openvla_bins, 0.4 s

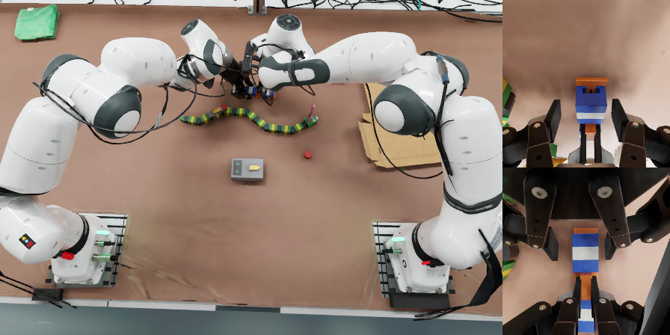R 34 -298 1238, -20 32 93, 13 -93 35, 12. L -7 -294 1251, 51 36 78, 12 -93 35, 56. Camera 1094, -1 -35 -94

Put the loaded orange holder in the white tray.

128 125 120 128 128 128 1 121 116 100 128 128 128 163
